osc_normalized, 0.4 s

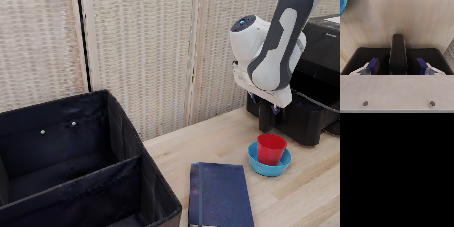R 457 -201 109, -3 -47 -88, 100 -4 -1, 69. Camera -88 508 551, 73 -47 -50, -54 -84 2

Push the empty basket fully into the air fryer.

[-0.001, -0.013, -0.072, 0.001, 0.008, 0.001, -0.73]
